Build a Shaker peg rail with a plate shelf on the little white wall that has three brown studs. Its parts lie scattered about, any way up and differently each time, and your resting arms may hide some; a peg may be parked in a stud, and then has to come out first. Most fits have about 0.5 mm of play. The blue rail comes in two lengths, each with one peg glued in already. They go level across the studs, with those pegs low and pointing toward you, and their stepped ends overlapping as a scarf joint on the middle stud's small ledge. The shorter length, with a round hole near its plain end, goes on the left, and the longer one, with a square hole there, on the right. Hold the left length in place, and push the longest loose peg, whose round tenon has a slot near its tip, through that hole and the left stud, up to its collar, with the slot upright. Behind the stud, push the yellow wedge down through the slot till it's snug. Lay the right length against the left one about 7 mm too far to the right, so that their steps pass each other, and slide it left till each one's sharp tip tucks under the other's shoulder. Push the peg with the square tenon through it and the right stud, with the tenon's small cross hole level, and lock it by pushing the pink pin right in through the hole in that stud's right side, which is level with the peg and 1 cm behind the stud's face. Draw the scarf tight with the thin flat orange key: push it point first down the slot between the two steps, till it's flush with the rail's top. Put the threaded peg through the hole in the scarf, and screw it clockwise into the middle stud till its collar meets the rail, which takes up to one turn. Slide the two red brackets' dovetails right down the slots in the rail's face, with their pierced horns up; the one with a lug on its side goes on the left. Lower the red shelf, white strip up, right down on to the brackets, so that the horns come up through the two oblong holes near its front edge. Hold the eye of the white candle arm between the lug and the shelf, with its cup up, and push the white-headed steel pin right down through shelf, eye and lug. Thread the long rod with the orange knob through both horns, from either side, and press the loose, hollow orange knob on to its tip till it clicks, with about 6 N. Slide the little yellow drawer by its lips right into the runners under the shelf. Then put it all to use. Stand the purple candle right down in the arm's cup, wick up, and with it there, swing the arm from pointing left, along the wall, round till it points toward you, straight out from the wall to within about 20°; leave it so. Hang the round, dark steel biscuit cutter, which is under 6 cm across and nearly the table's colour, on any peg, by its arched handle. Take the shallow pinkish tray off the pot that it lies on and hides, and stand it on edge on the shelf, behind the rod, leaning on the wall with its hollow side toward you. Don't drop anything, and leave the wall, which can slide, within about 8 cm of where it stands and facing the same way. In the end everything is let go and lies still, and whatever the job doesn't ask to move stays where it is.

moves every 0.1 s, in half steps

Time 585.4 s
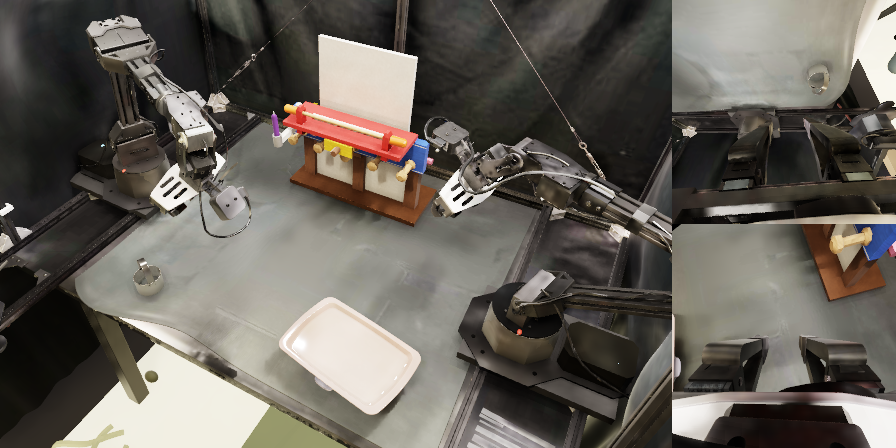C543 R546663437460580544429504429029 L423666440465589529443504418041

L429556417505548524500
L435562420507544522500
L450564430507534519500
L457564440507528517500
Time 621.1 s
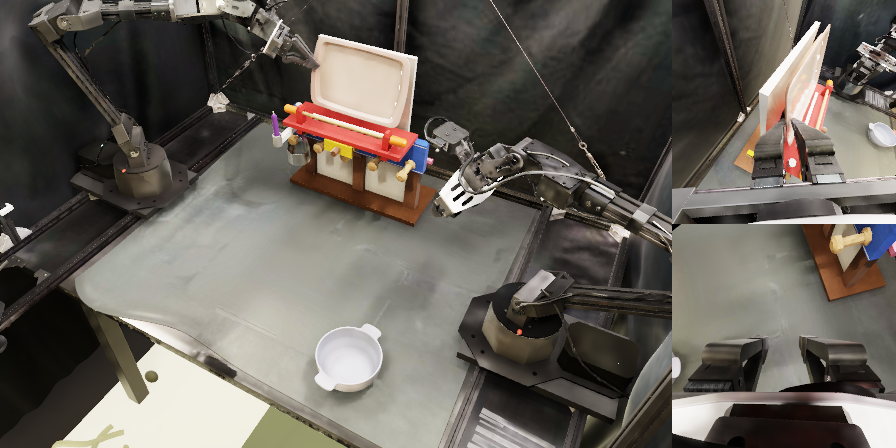C543 R546663437460580544429504429029 L487628519587548485493482402006

L496510499
L497508500
L497508500
L496506502
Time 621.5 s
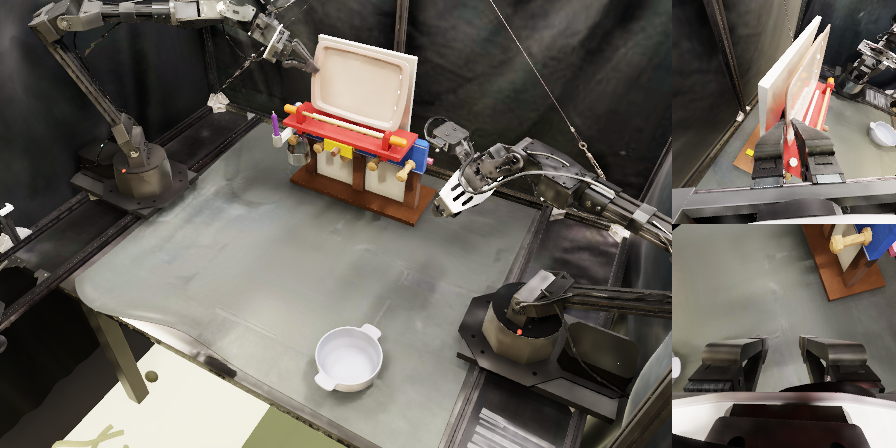C543 R546663437460580544429504429029 L487631519587547485492482402006

L496508502
L496506502
L499508501
L497506500
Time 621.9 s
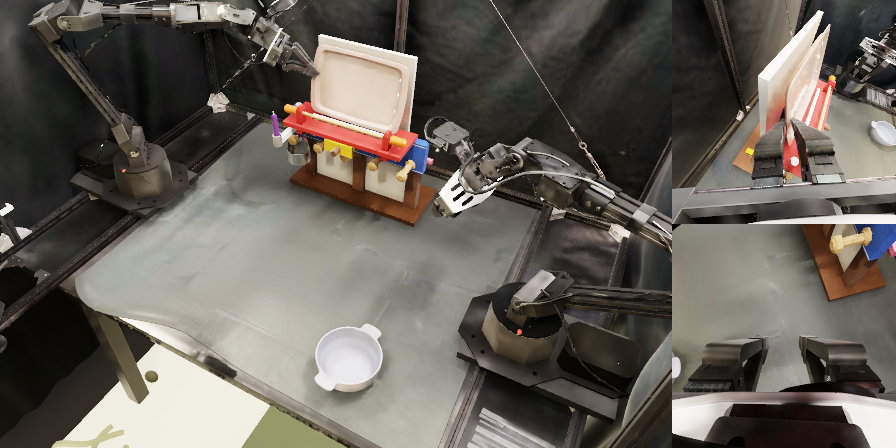C543 R546663437460580544429504429029 L487632519587547485493482402006

L497504500
L497504500
L497504500
L497504500
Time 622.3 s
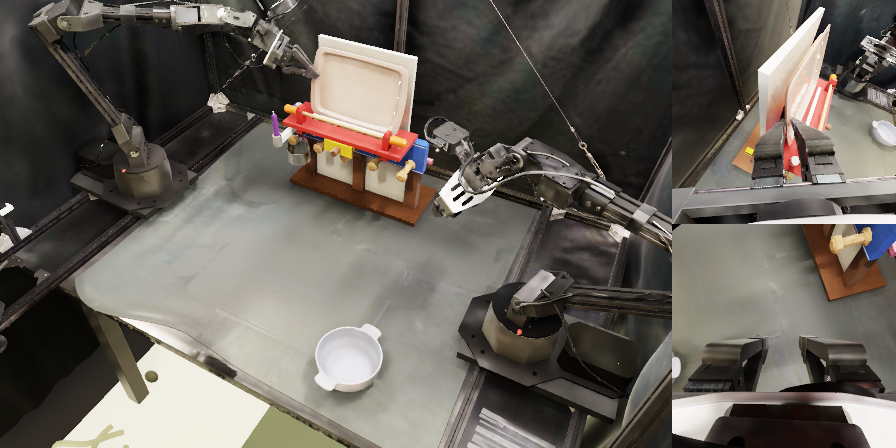C543 R546663437460580544429504429029 L487634519587547485493482402006

L497504500
L499504501
L499506501
L497508500
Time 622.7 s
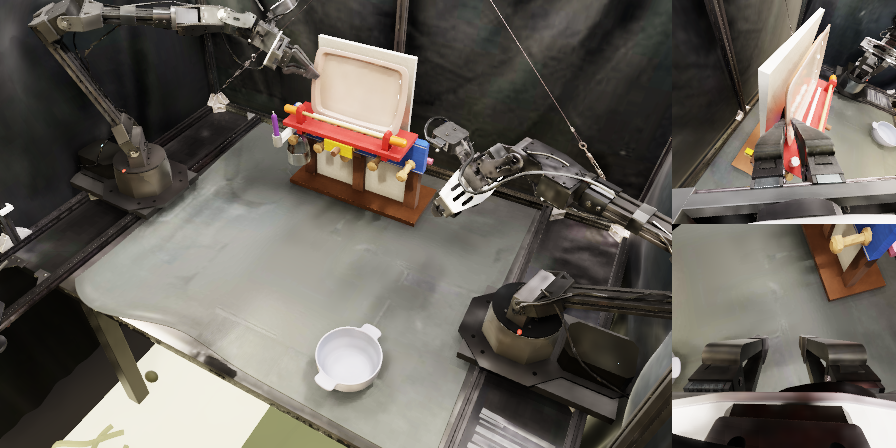C543 R546663437460580544429504429029 L487634519587546485493482402006

L497512500
L500500500
hold
hold
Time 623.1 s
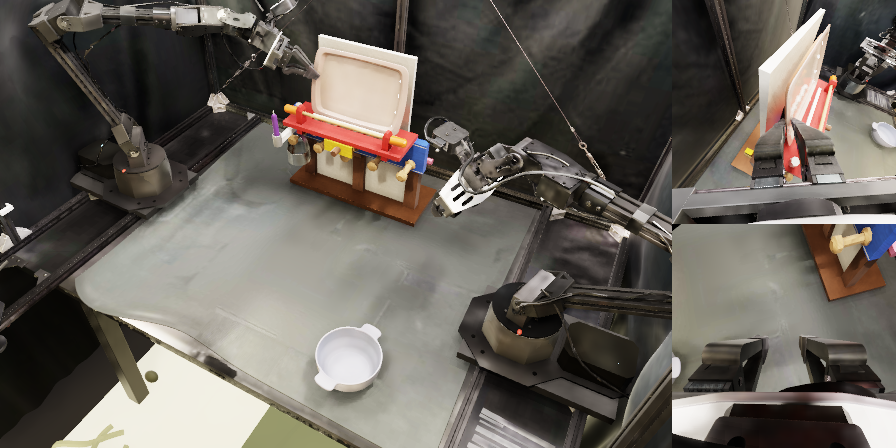C543 R546663437460580544429504429029 L487634519587546485493482402006

hold
hold
hold
hold
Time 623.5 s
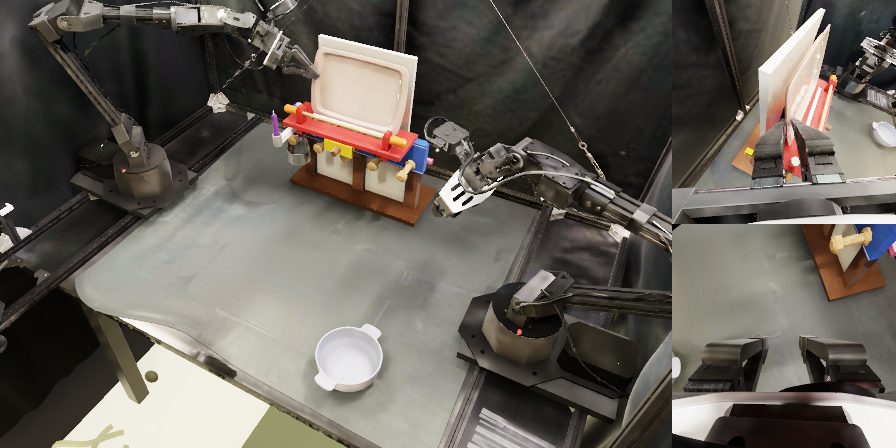C543 R546663437460580544429504429029 L487634520587546485493482402006

L500500500499500499516
L500502497500500500516
L500500500500500500513
hold
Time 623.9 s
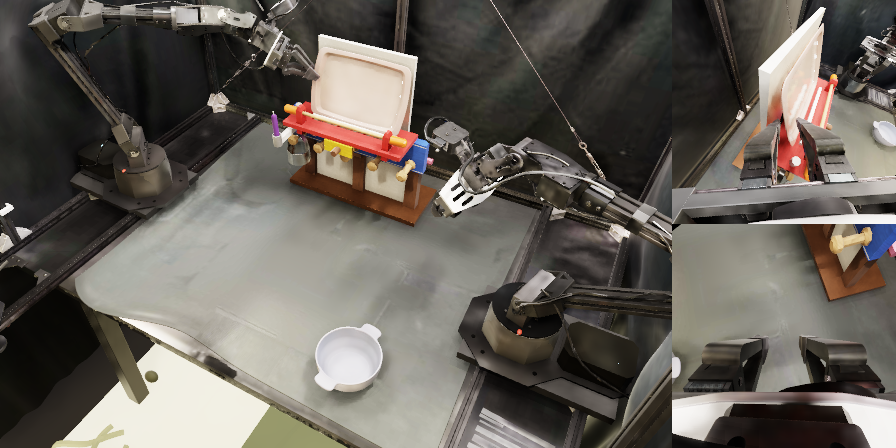C543 R546663437460580544429504429029 L487634520587547485493483402020

L494498500
L489494501
L485494502
L483492504
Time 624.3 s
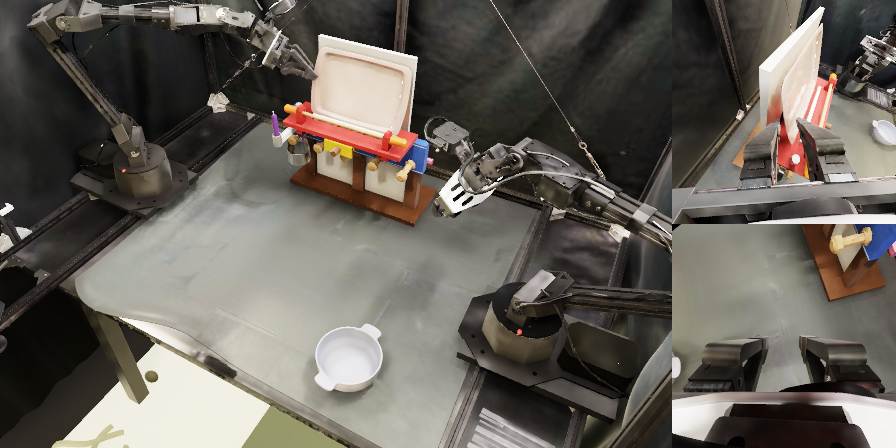C543 R546663437460580544429504429029 L486634520587547485492482402021

L478490504
L472490504
L459484506
L452478508
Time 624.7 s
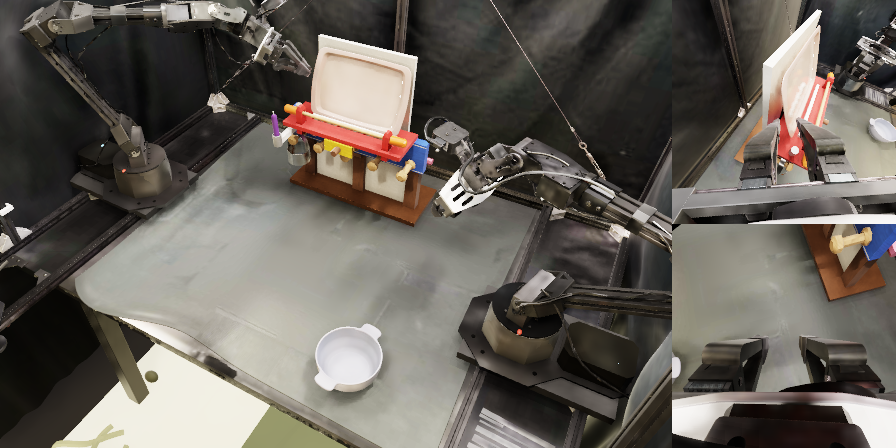C543 R546663437460580544429504429029 L481631521587547485492482402021

L454476507
L459478506
L473488503
L486496501
